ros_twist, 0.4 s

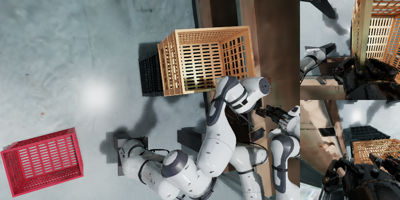R 286 -344 910, 35 3 -94, -4 100 2, 88. L 387 -103 844, -1 0 -100, 99 12 -1, 15. Camera 366 614 1901, -3 -30 -95, -1 -95 30

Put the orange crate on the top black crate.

right_twist: {linear: {x: 0.000, y: 0.000, z: 0.000}, angular: {x: 0.00, y: 0.00, z: 0.00}}
right_gripper: {position: 0.088}
left_twist: {linear: {x: -0.016, y: -0.034, z: -0.012}, angular: {x: 0.00, y: 0.00, z: 0.00}}
left_gripper: {position: 0.000}
